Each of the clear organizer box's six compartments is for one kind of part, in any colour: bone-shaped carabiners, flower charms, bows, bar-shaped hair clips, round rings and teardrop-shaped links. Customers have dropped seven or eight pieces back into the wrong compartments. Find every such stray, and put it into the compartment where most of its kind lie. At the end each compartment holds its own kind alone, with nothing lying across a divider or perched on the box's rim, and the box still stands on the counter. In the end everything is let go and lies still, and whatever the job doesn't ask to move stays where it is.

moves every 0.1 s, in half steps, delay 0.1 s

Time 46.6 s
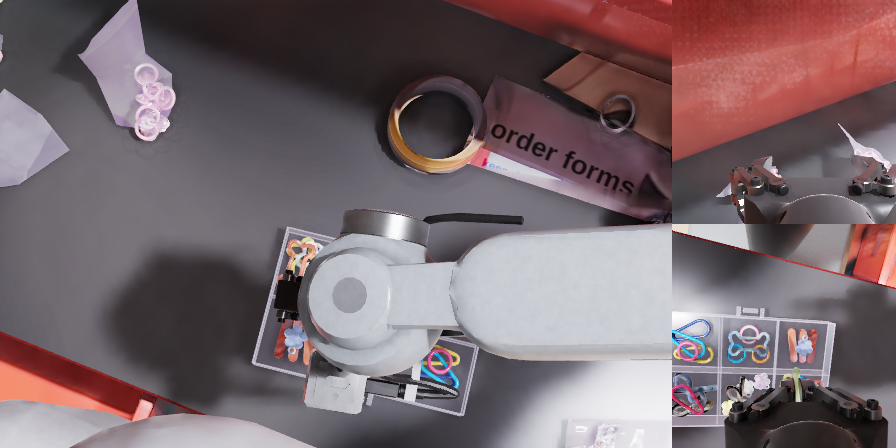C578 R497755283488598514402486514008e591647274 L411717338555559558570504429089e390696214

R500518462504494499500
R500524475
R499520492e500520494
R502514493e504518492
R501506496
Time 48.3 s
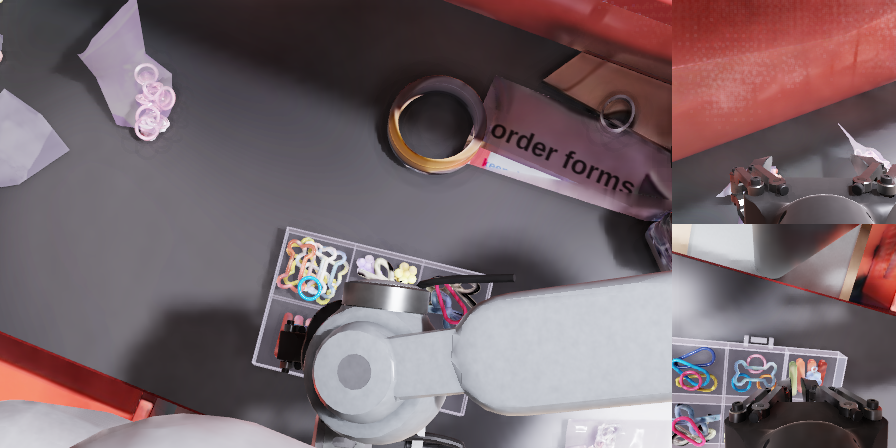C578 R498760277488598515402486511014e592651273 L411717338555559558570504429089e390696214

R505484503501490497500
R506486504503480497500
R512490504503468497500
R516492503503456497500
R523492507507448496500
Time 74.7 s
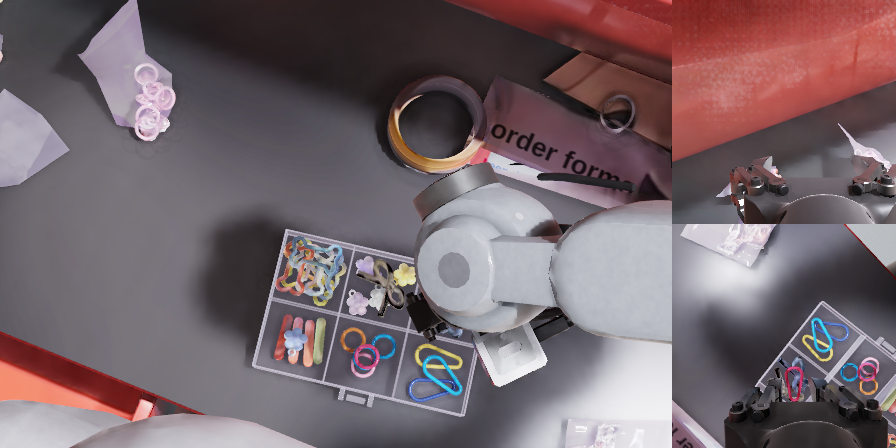C578 R529755285505600503409505458032e598626269 L411717338555559558570504429089e390696214

hold
R503508501
R501518502
R500522500
R501522496
R501518496e487496513
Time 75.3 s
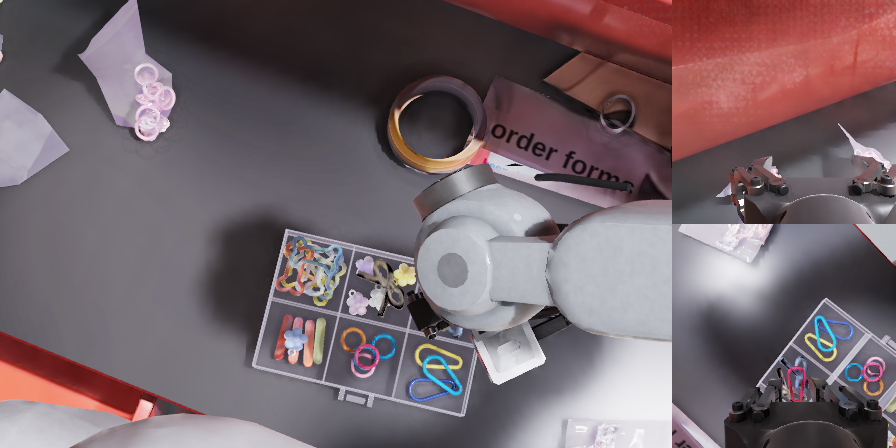C578 R529758286505600503409506459032e598627270 L411717338555559558570504429089e390696214

R499514496e484492514
R503506501
R501502502
R501502502
hold
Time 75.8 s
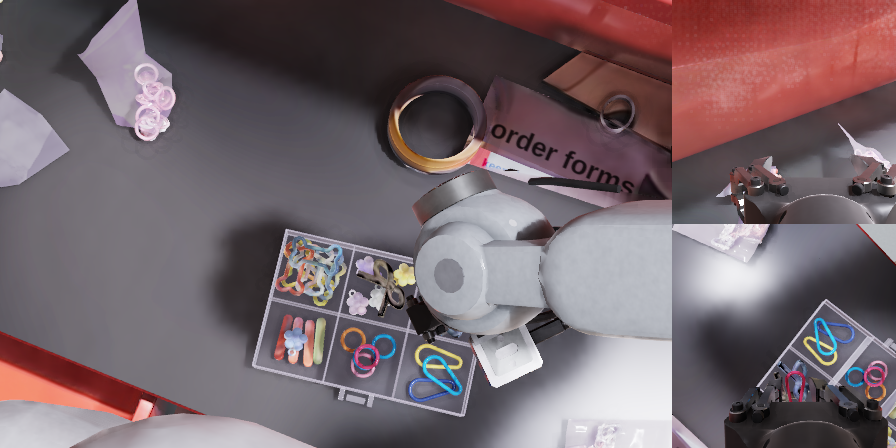C578 R529760285505600503409506458032e596627272 L411717338555559558570504429089e390696214

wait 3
R500500500500500500484
R500500500500500500484
R500500500500500500489
R500500500500500500494
R500500500500500500494
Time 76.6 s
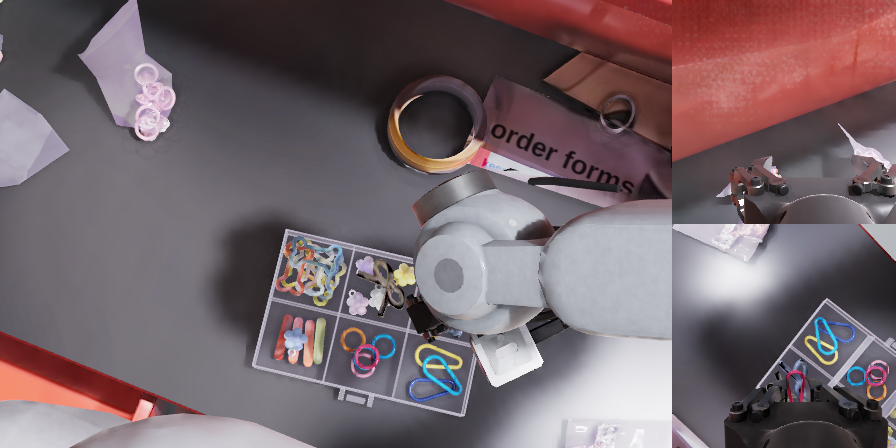C578 R529760285505600503409506458022e596626272 L411717338555559558570504429089e390696214

R500500500500500500494
R500496500500500500504
R500492500
R500484500
R500478500
R501478502
R501482502e492472503
R501488502e491478505
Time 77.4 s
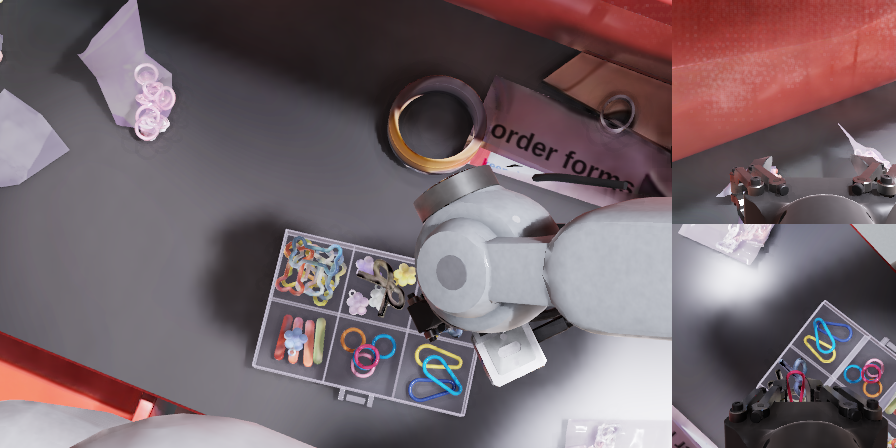C578 R529756285505600503409505459022e596624271 L411717338555559558570504429089e390696214

R503494501
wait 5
R499500496
R497500492
R494500477504500501500
R492500463507500502500
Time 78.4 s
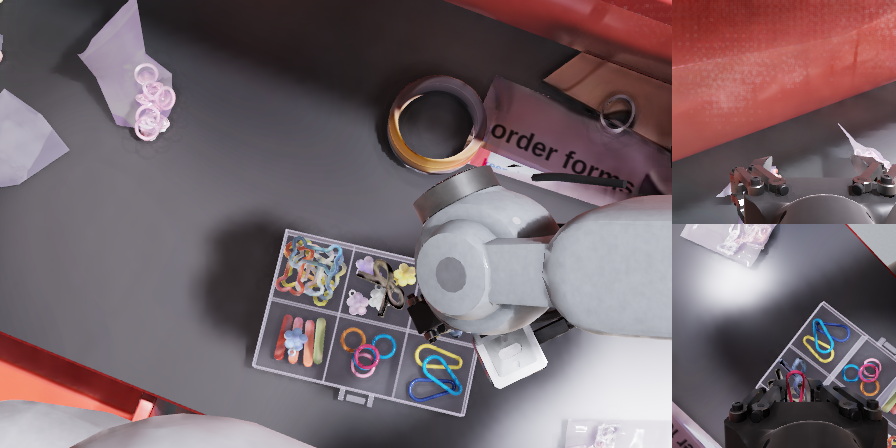C578 R529755285505600504409506459022e595622272 L411717338555559558570504429089e390696214

R489504442
R488506439503500501500
R487512443504498501500
R488518445503498501500
R492528463
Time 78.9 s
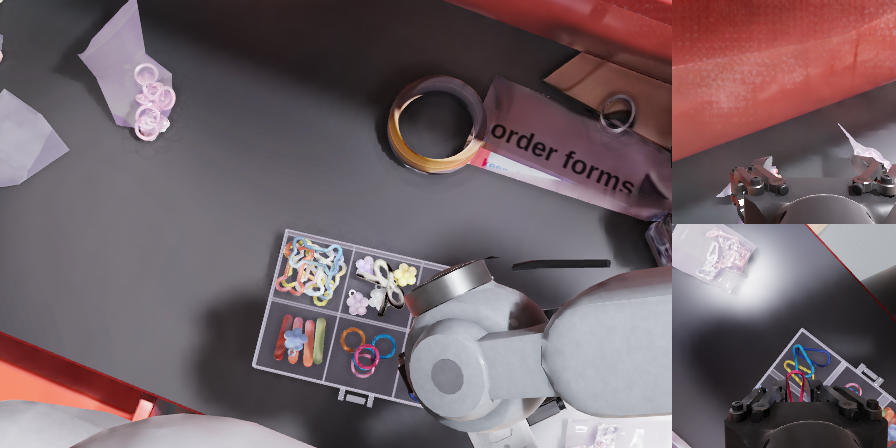C578 R527756273504599510409508459022e596626271 L411717338555559558570504429089e390696214

R494536477
R499528490
R499520492
R499510498
R499504498
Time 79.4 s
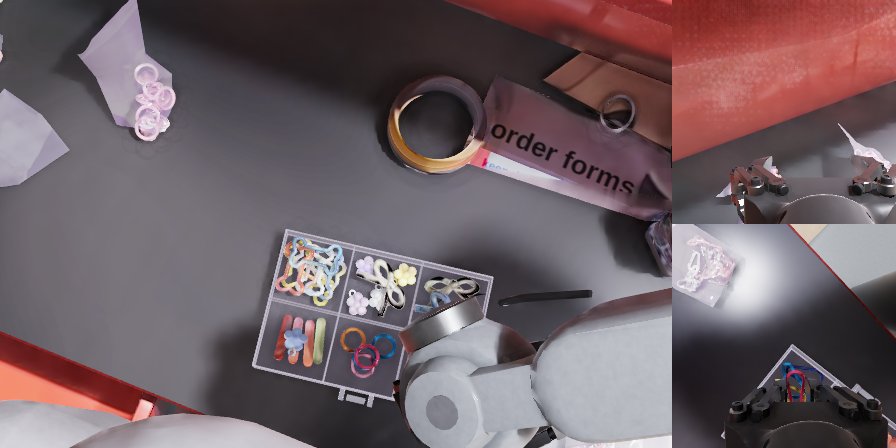C578 R526762269504599510409508459022e596631272 L411717338555559558570504429089e390696214

hold
hold
R497502499501500502514
R497502499501500502507
hold
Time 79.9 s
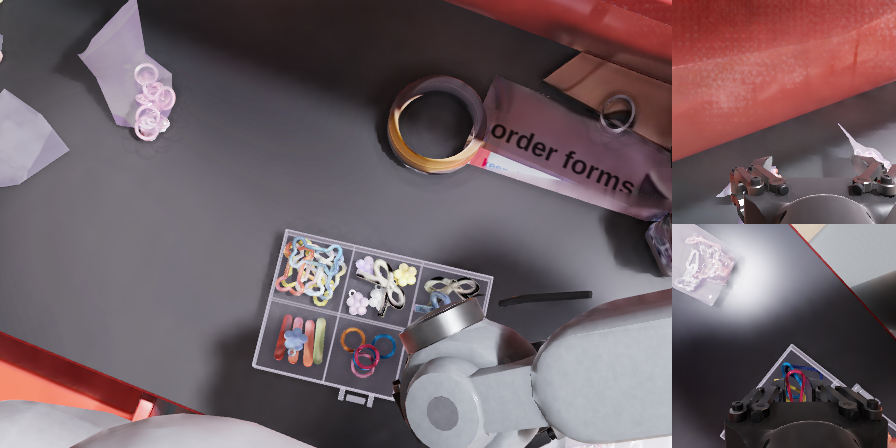C578 R526762269504599510409507459027e596631272 L411717338555559558570504429089e390696214

hold
hold
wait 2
R497484505
R496466512
R484466539498498501500
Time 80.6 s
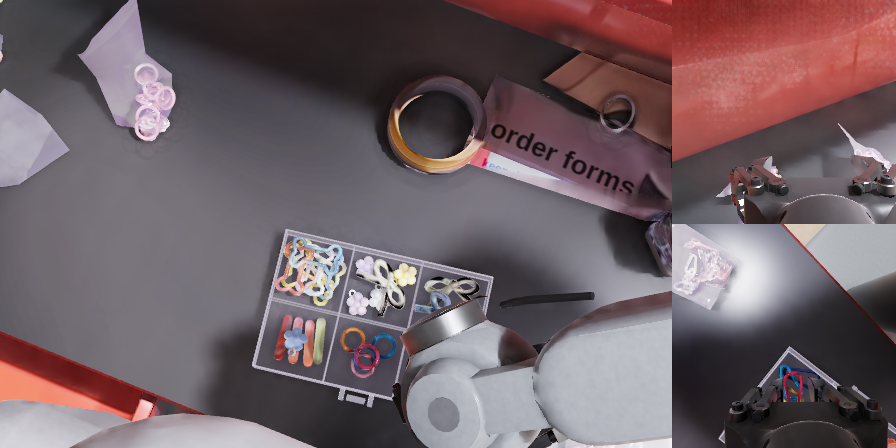C578 R525760269503600509409506459029e595630273 L411717338555559558570504429089e390696214

R473476559496498501500
R463486584496498501500
R457492592497498503500
R460496589497498503500
R466498575496498501500
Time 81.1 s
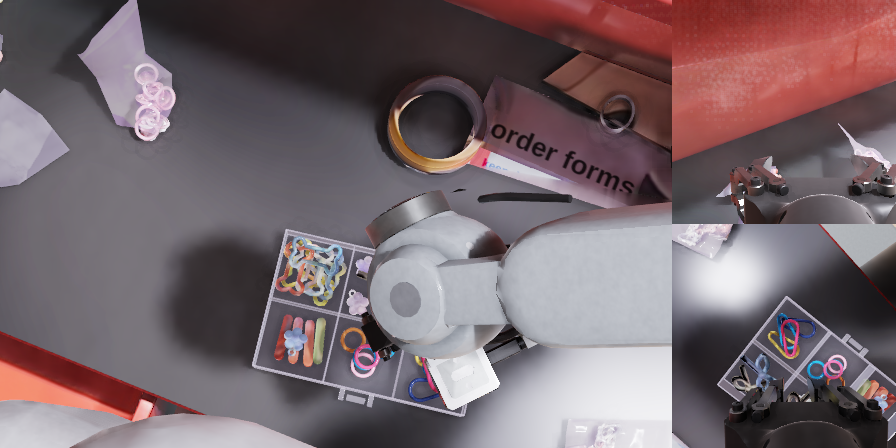C578 R517757285501600502410502457029e590627277 L411717338555559558570504429089e390696214

R477500552498500501500e484512514
R484504528498500501500e494516506
R492506507
R495502504
hold
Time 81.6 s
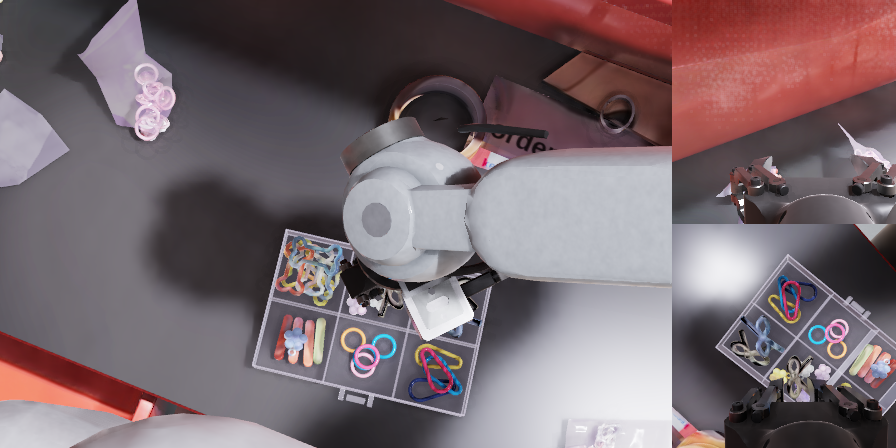C578 R514758292501600501410501457029e587628279 L411717338555559558570504429089e390696214

hold
hold
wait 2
R500504500501498502493
R502510499501498502493
R504516499500500500495
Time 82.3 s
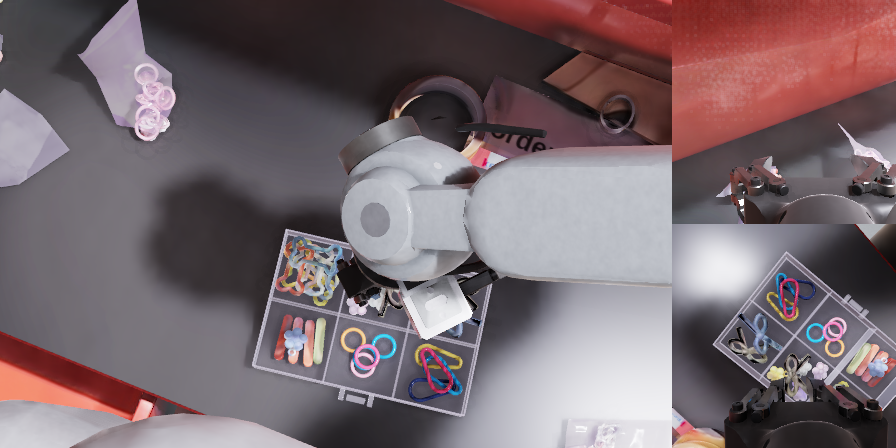C578 R513758292499600501410500456023e587629279 L411717338555559558570504429089e390696214

R504520499
R502518499
R502514499
R503510501
R503506501
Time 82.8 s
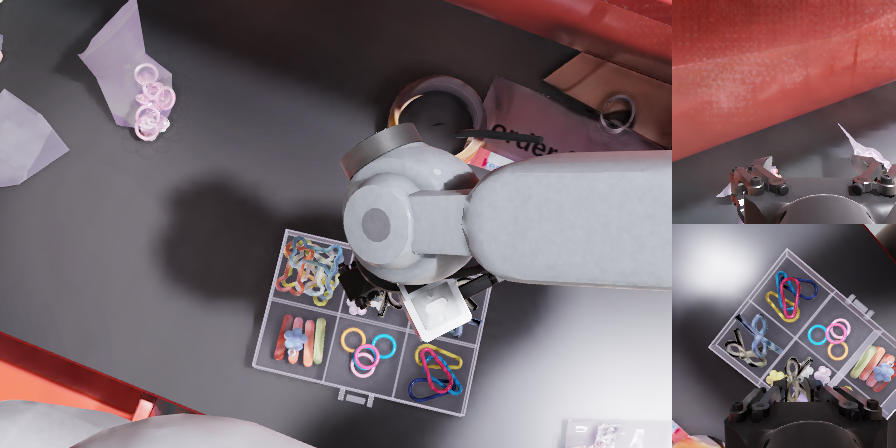C578 R513762292500600500410500456022e586631279 L411717338555559558570504429089e390696214

R503504501
R502502499
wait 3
R502502499500500500485
R502500499500500500485
R502500499500500500491
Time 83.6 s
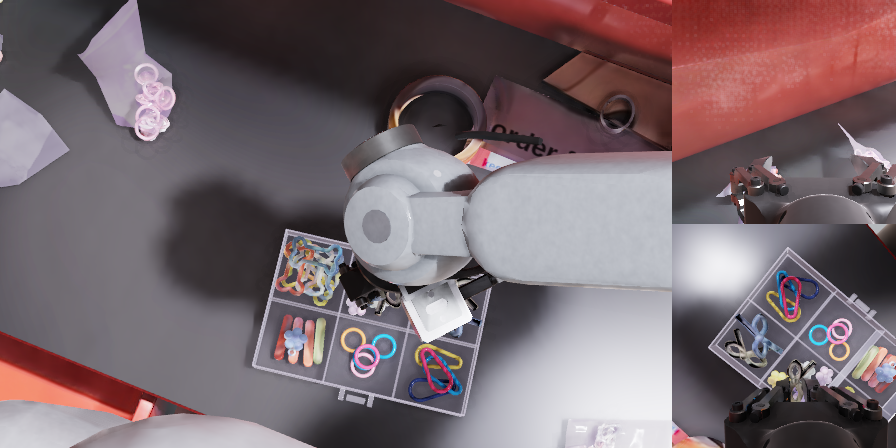C578 R514762292500600501410500456015e586632279 L411717338555559558570504429089e390696214

R500500500500500500495
R501500502500500500495
R501500502500500500494
R501496502
R501492502
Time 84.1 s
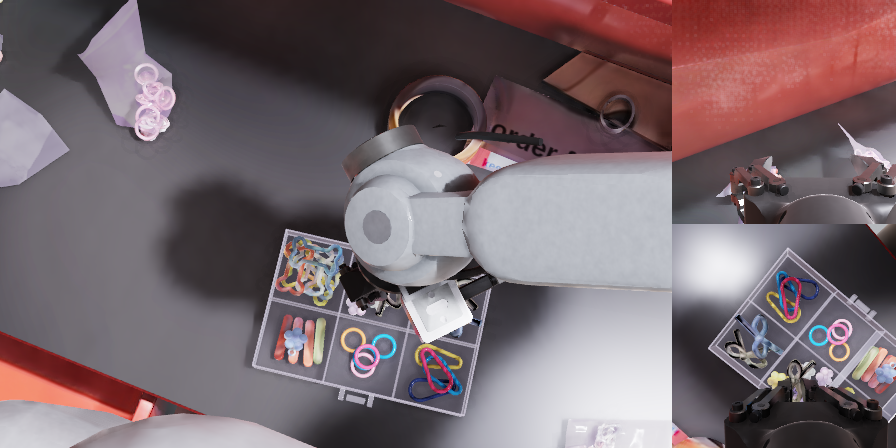C578 R514762292500600501410500456013e586631279 L411717338555559558570504429089e390696214

R500484500
R501476502
R499476504
R499480504
R499488503
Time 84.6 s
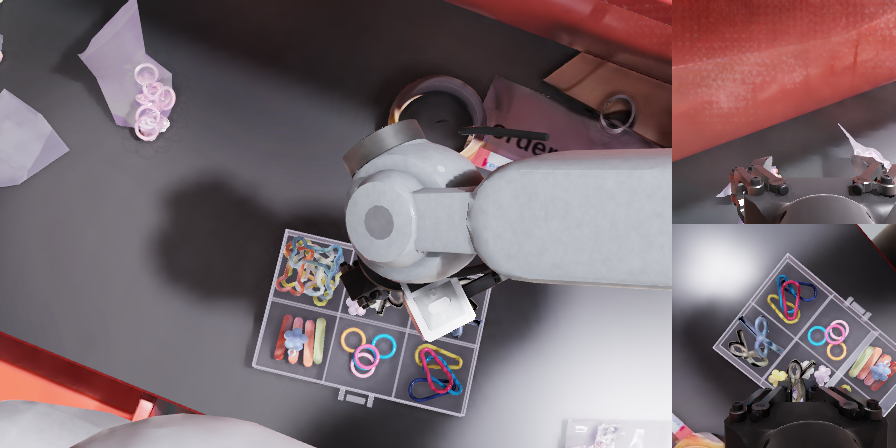C578 R514758292500600500410500456013e587629279 L411717338555559558570504429089e390696214

R501494502
hold
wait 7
R502494499500498500490
R504486501500496500490
R513486502505480503490
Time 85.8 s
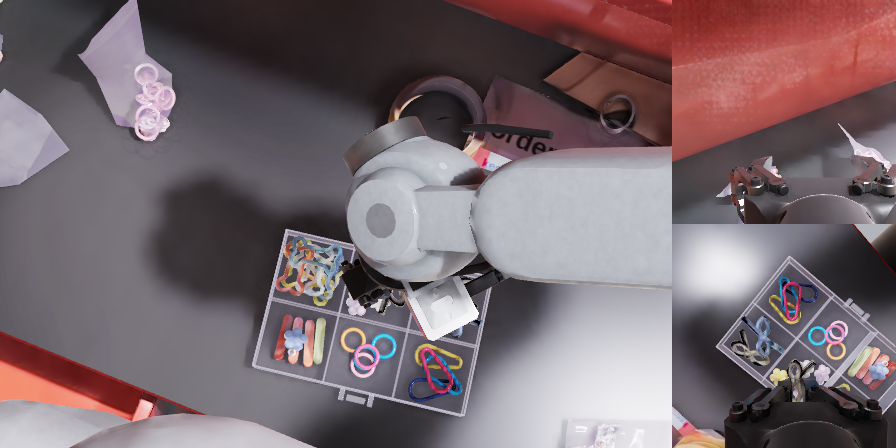C578 R514757292500600500411500455013e588627278 L411717338555559558570504429089e390696214

R522490503510464505490
R539496496511454507490
R547498495513446508490e531446466
R553502495513446508490e518430471
R561502499514442504490
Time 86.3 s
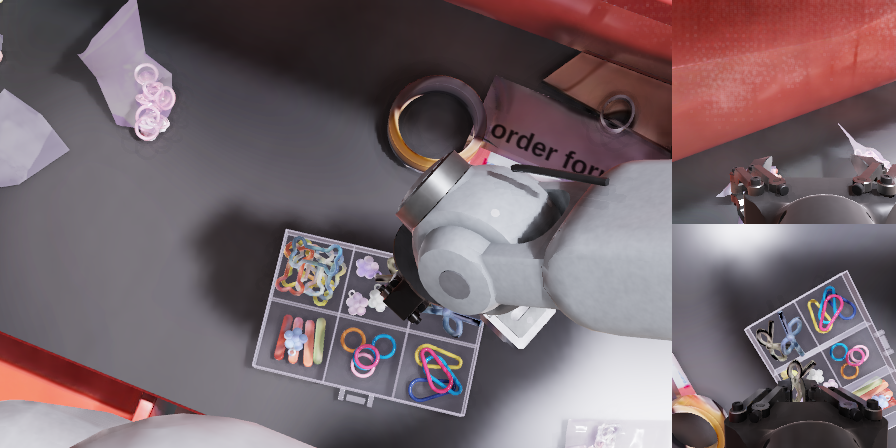C578 R521755292489599510441501419013e595620271 L411717338555559558570504429089e390696214

R552508497512452504490
R540514495510462505490e495460491
R526520496505478503490e484474508
R520522497501490497490
R506516500
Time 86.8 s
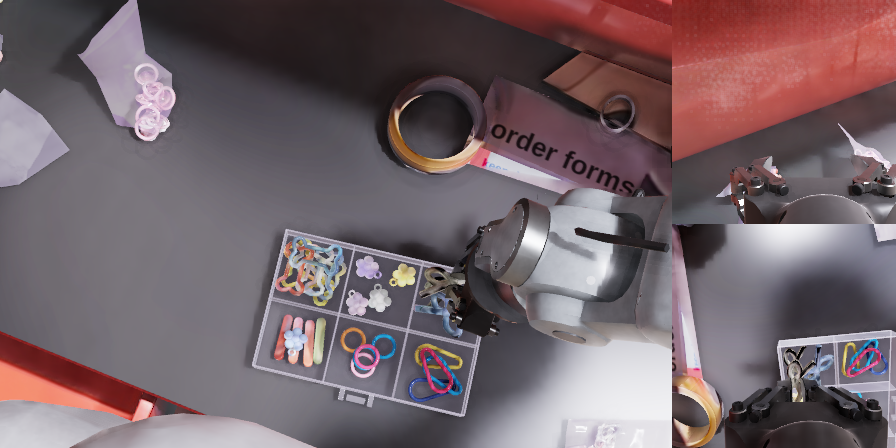C578 R529758292482597514467507406013e596611268 L411717338555559558570504429089e390696214

R503514495
R501510496
R501506497
R499504498
R499504498
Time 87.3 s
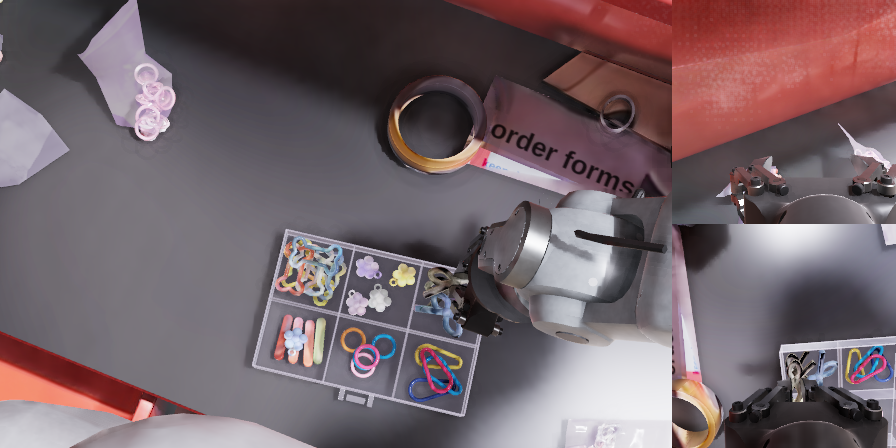C578 R529759292482597513467507406013e596612269 L411717338555559558570504429089e390696214

R499504498
R499504498
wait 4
R499500498500500500514
R499500498500500500507
hold
hold
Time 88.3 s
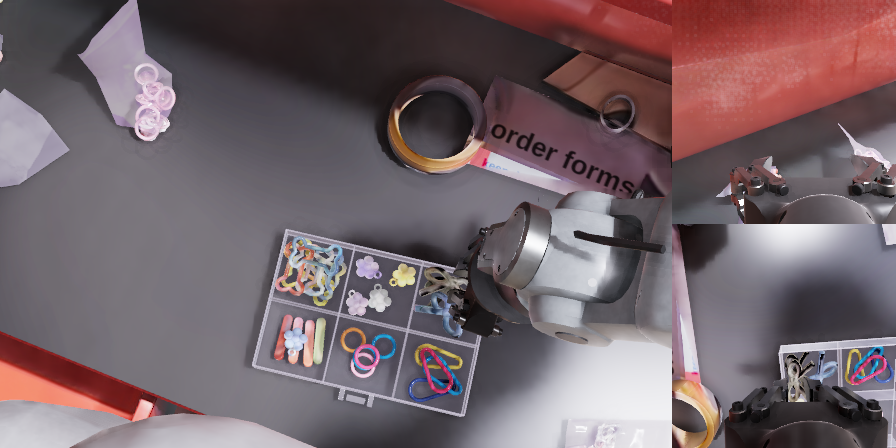C578 R529760292482597513468507406020e595612269 L411717338555559558570504429089e390696214

hold
hold
R495488497
R491476497
R466474494500508500500
R446480489498514501500
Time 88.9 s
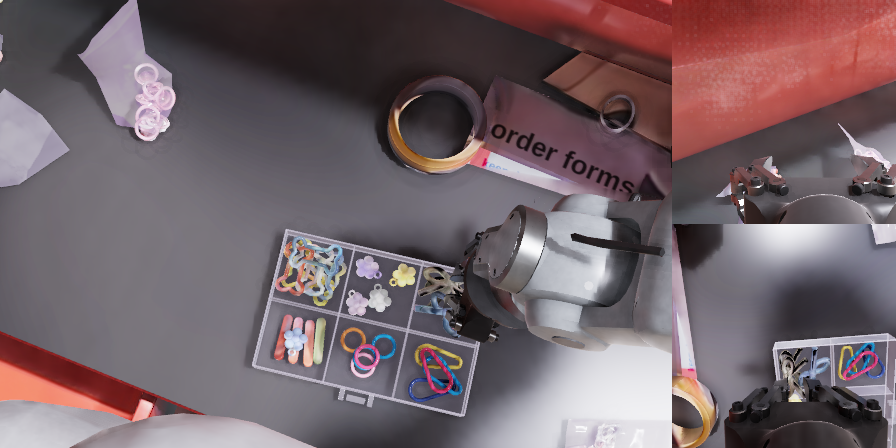C578 R527757291483598514464507407019e594612271 L411717338555559558570504429089e390696214

R411488468497518503500e466524537
R394494461497522503500e453538549
R383496453493518504500
R383498453494520506500
R401500461496520506500
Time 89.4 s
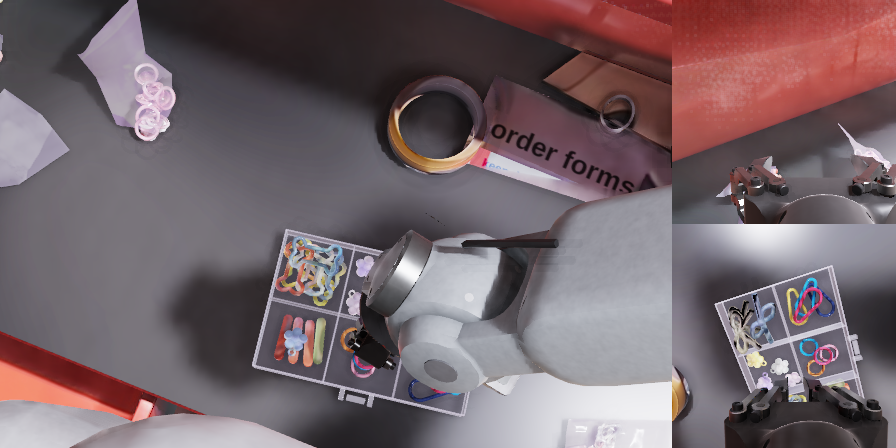C578 R504755283485598514445504417019e586621278 L411717338555559558570504429089e390696214

R416502463495518504500
R447504480497512503500e489566510
R466506488497506503500e509560495
R488506496499506503500
R496502499
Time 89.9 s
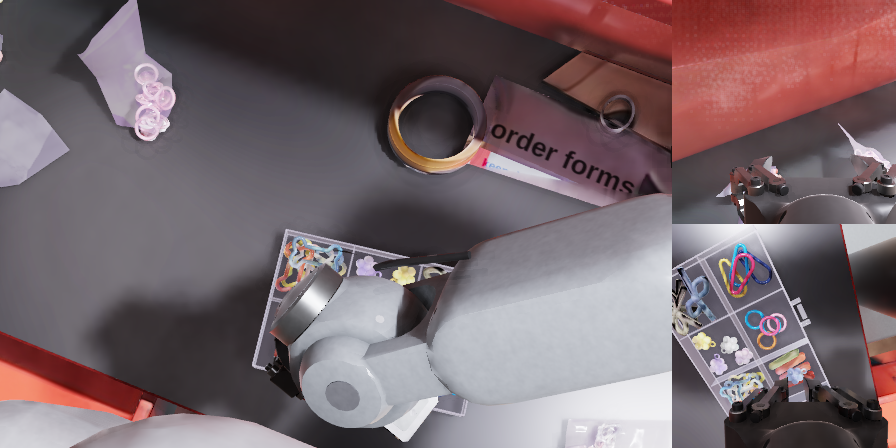C578 R493756278484598513437500422019e581634283 L411717338555559558570504429089e390696214

hold
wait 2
R497508505500500500507
R494518508500498500507
R494524506498498501505
R498526501e504536494
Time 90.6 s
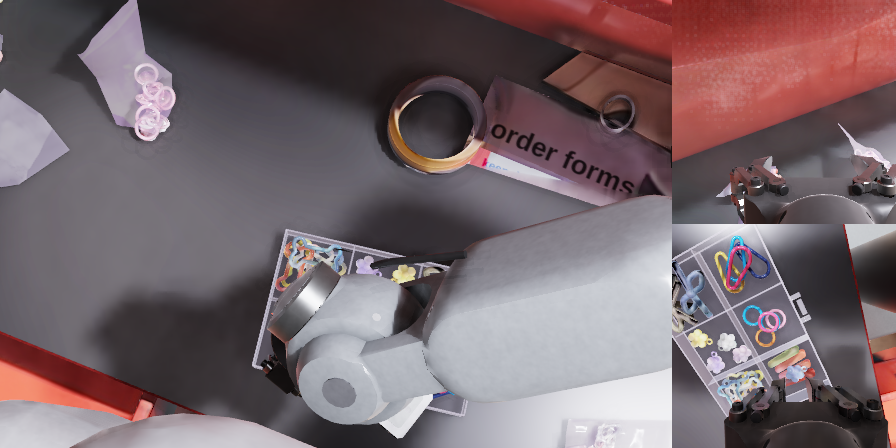C578 R491758279483598514437500423025e581636283 L411717338555559558570504429089e390696214

R500520500e508538491
R497514499
R499508503
R501506502
hold
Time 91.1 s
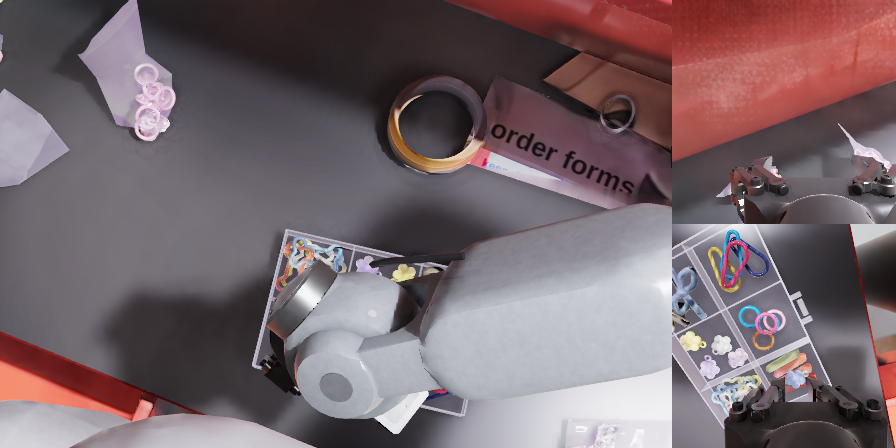C578 R491762279483598513437499422026e582642282 L411717338555559558570504429089e390696214

hold
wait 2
R502502499499500498487
R500502500500500500487
R500500500500500500491
R502500499500500500492
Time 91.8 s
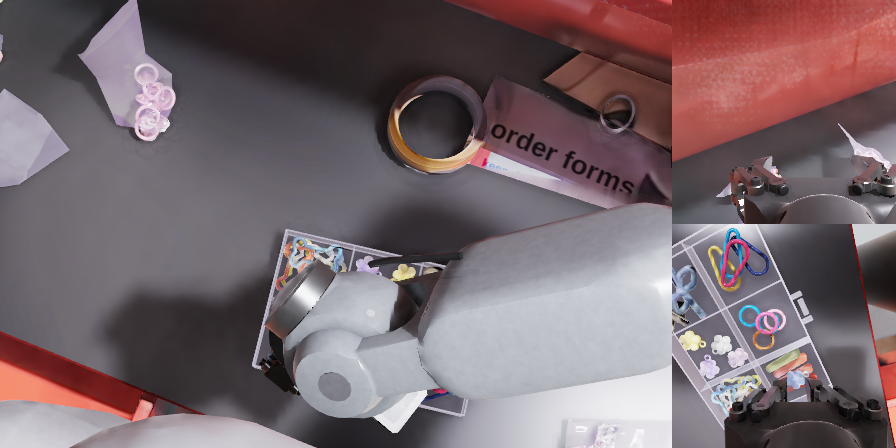C578 R491762279483598513437499422022e582642282 L411717338555559558570504429089e390696214

R500500500500500500492
R500494500
R500488500
R501476502
R499466504
R498468507
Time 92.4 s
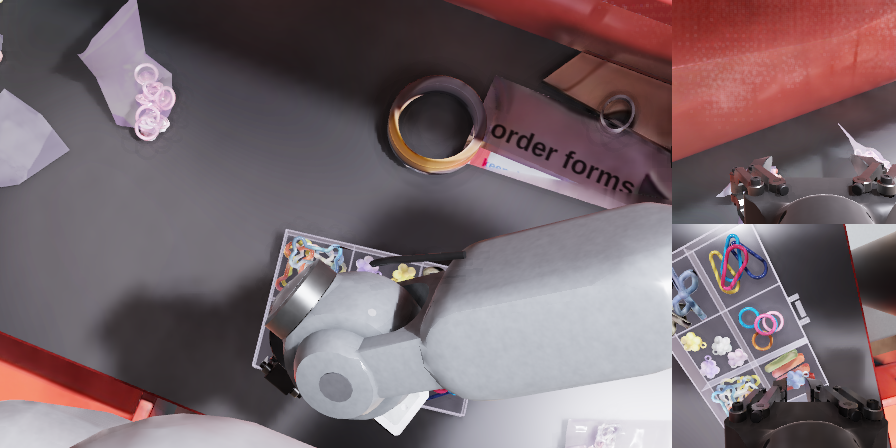C578 R491759278484598512437499422022e582640282 L411717338555559558570504429089e390696214

R498474507
R500484506
R499492504
R501496504
R499496503
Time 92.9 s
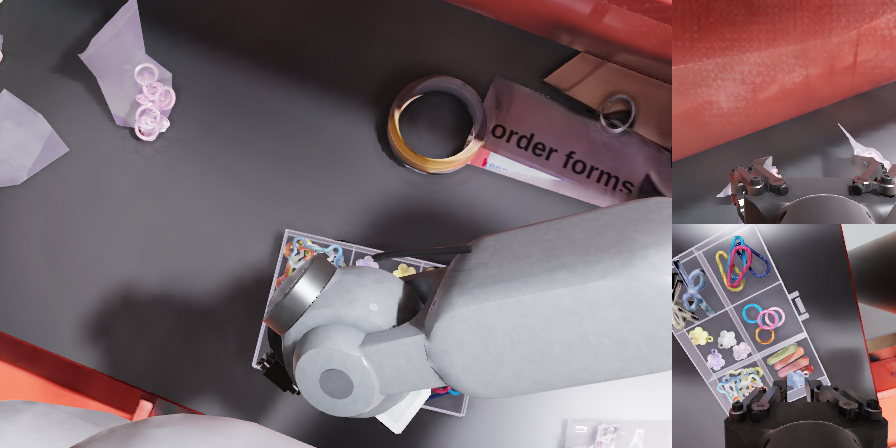C578 R491756279483598512437499422022e583637281 L411717338555559558570504429089e390696214

R499496503
R499496503
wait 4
R505498503
R512494504499500498490
R534494514499500496490
R552496523499500496490
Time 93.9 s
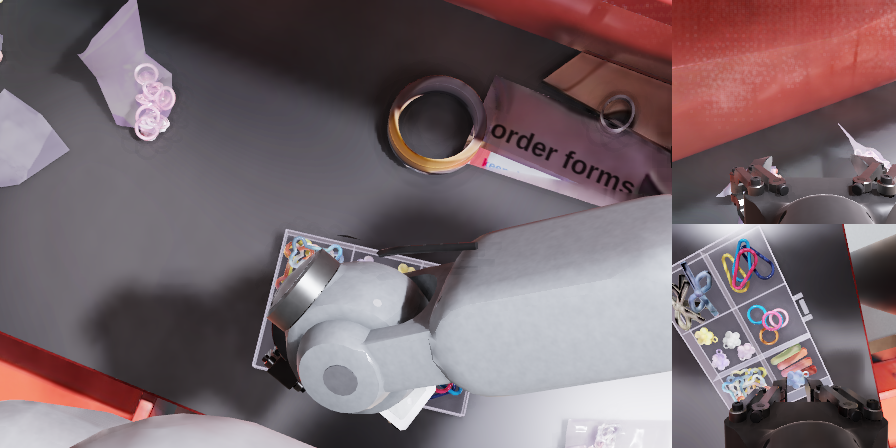C578 R493755280484598512438499422022e584635281 L411717338555559558570504429089e390696214

R577500534498502494490
R590504537497504492490e530436475
R585510539498504494490e516434484
R576514538500502494490
R550526523
